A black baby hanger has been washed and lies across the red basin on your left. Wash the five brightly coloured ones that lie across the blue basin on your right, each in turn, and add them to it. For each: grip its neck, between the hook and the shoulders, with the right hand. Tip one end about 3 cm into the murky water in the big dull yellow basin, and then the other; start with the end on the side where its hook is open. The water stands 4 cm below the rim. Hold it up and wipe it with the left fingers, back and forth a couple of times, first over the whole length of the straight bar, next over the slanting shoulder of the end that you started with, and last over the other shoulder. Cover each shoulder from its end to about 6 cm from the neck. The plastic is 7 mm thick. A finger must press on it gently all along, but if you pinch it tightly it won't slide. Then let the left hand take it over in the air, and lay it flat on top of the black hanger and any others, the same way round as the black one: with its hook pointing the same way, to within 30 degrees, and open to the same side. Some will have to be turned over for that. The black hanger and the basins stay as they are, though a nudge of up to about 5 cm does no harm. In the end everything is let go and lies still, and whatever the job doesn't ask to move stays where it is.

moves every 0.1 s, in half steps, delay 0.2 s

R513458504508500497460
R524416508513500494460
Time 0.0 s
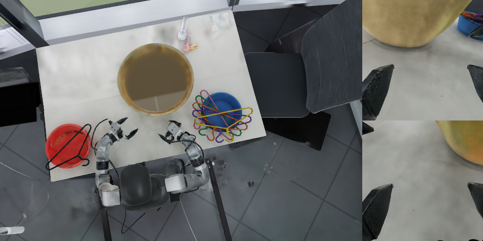C578 R476850313427550547559510580086e525833253 L433846320571524566570479432086e402838244

R544410511512504496460
R561436513504512499473
R574458517500516500486
R553472514500512500495
R557480513498514500500
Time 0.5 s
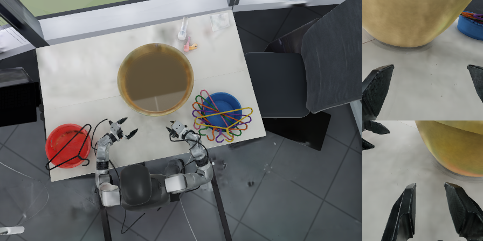C578 R485838316431549553562504578030e528829254 L433846320571524566570479432086e402838244

R567484512496518501500
R583482515496522499500
R558484511498516500500
R560484511498516500500
R570486509496518499500
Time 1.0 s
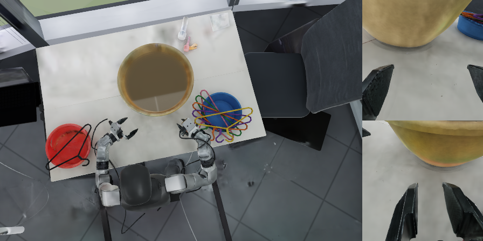C578 R498834318438550560571505570027e532825253 L433846320571524566570479432086e402838244

R587486511495522497500
R562486508500518498500
R566486508499518496500
R576486504499520496500
R594488505497526494500
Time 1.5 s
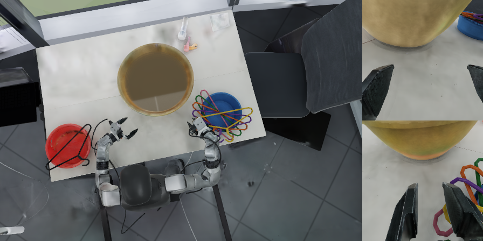C578 R511832319445552565579507561027e534821251 L433846320571524566570479432086e402838244

R565488504499518496500
R567486503499518496500
R575488498499520496500
R593488497499526494500
R567488500501518496500
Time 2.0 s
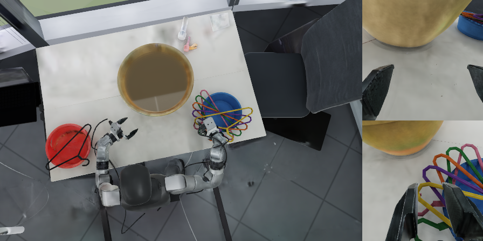C578 R525830319455555570586507550027e536818249 L433846320571524566570479432086e402838244

R566484498501518496500
R574486492499522494500
R585486488499524492500
R565486492499518494500
R556486493499516496500
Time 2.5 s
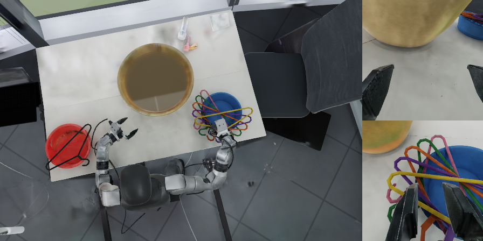C578 R539829318467557575593506536027e538815247 L433846320571524566570479432086e402838244

R549488492499514496500
R549488490499514496500
R541488493501512496500
R536488494501510496500
R530490495501508496500
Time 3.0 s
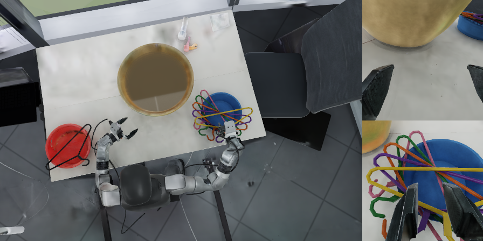C578 R550828316476558578596505526027e538813246 L433846320571524566570479432086e402838244

R525492494499506496500
R524490496499506496500
R524490496499506496500
R524490496499506496500
R518492497499504496500
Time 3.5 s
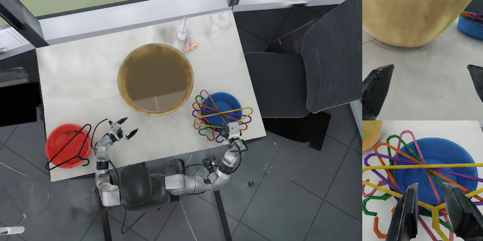C578 R554828315480559579598504522027e539812246 L433846320571524566570479432086e402838244

R512492498
R508492499
R506492499
R506492499
R506494499
R506496499
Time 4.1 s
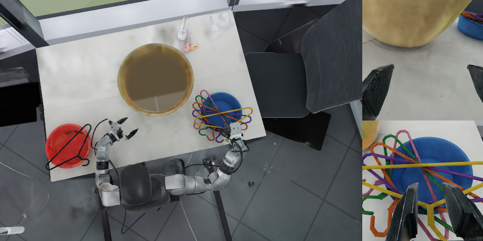C578 R556827315482559579598504520027e539811246 L433846320571524566570479432086e402838244

R504498499
hold
hold
hold
R502524488502500498500
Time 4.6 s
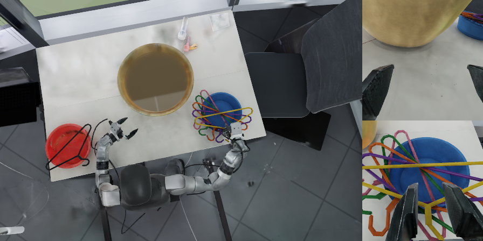C578 R557827315483559579598503519027e539811246 L433846320571524566570479432086e402838244

R504550475501498496500
R502566475503498495500
R501572482503498495500
R497556492501496496500
R497544496
R500526500
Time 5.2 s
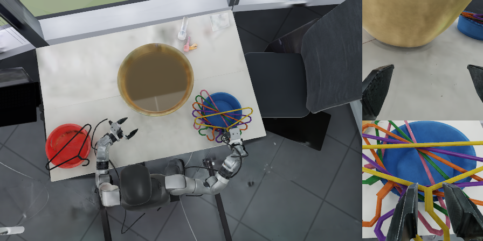C578 R557838310483558579598501520027e537817242 L433846320571524566570479432086e402838244

R498520498
R498512498
R498510498
R498506500
R498506500
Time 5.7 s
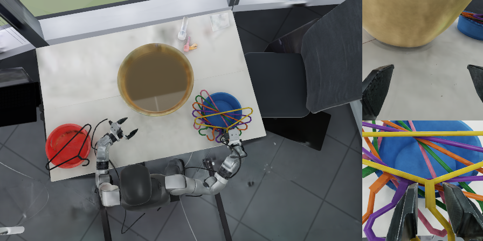C578 R558842310483559579598500521027e536819241 L433846320571524566570479432086e402838244

R498506500500500502473
R498506500500500502473
R498504500500500500486
R498504498500500500490
R498504498500500500490
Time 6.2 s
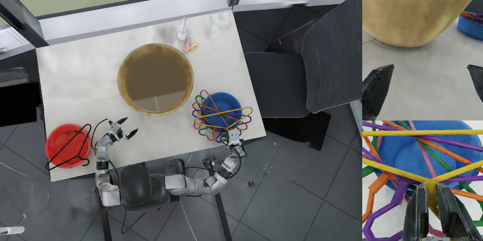C578 R558843310483559579598500521010e536819241 L433846320571524566570479432086e402838244

R498504498498500500490
R498492498
R498480498
R497460505
R498444514
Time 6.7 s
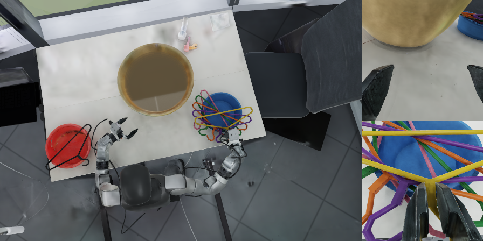C578 R557842310483559579598500521010e536819241 L433846320571524566570479432086e402838244

R492434528506498501490
R491438532
R492456524
R498478511
R499490504
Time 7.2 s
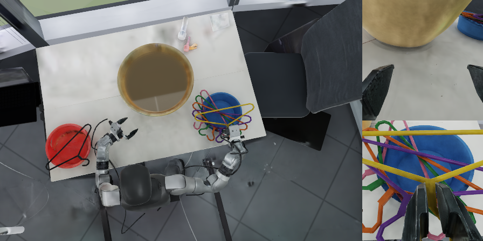C578 R557833313484560578598499520010e538815244 L433846320571524566570479432086e402838244

R499490504
R497488505
R497488505
R499490504
R499492504
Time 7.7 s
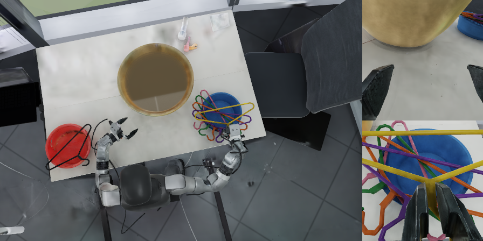C578 R557832314484560578598500520010e538814245 L433846320571524566570479432086e402838244

R500494502
hold
hold
hold
hold
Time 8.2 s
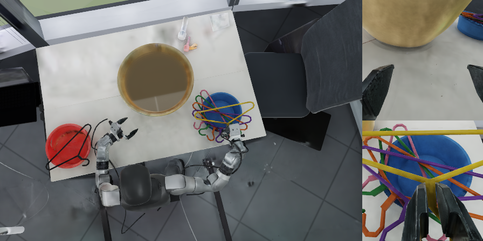C578 R557831314483559579598500521010e538814245 L433846320571524566570479432086e402838244

hold
R484482517508498501490
R467464536515496504490
R453448548521492505490
R467468532512494502490
R464476530510494500490
R455472537512494500490
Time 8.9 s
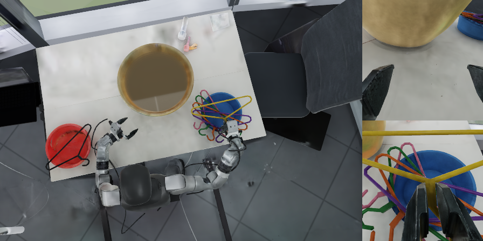C578 R552825320480551584597500523010e538814248 L433846320571524566570479432086e402838244

R441462550518492501490
R459480533510494500490
R456488531508494497490
R447492535507494495490
R430482545513492494490
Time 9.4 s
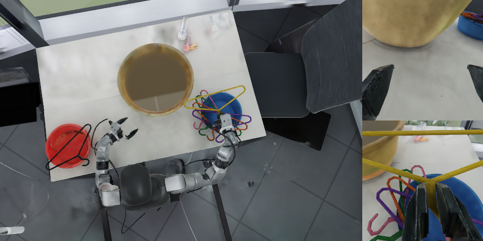C578 R543818328476542588596498527010e537815253 L433846320571524566570479432086e402838244

R452492530508496497490
R450496530507496495490
R441496534509494494490
R422490543513492494490
R446498527507494495490
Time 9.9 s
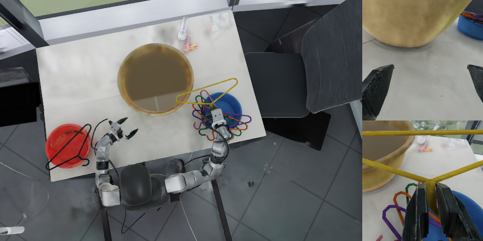C578 R533815336475536590595492530010e534817259 L433846320571524566570479432086e402838244

R443500525505496495490
R436496528507496493490
R417490536511494492490
R443498523507496493490
R443500521507496495490
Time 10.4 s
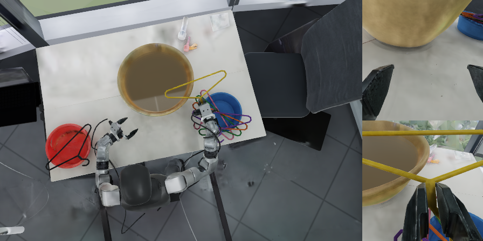C578 R520813343472530591593486533010e530820265 L433846320571524566570479432086e402838244

R437494522511498492490
R415490528513496492490
R442492519509498493490
R442492517509498493490
R434490517511498492490
